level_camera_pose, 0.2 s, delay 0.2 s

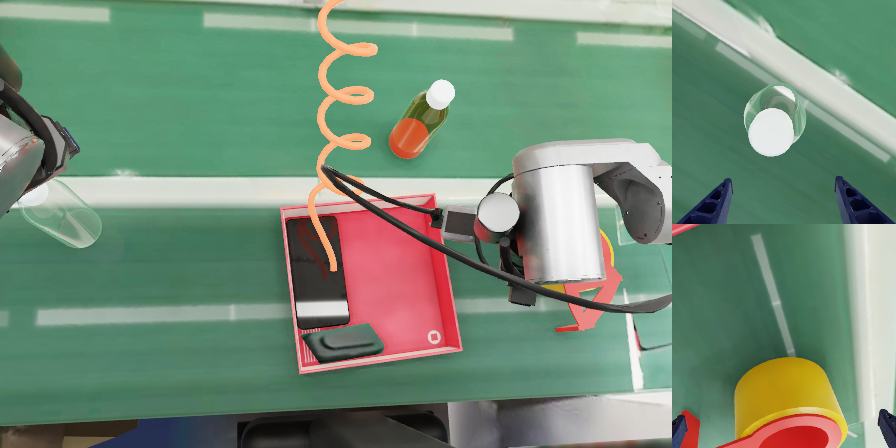R 361 715 152, 28 95 10, 17 -15 97, 103. L -227 577 168, -17 96 22, 80 0 60, 59. Camera 833, 14 96 23, 99 -14 0
R590679288528595510517485597103 L443644292483596522580500560059

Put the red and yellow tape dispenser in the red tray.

R613681273550586498511496599103 L443644292483596522580500560060
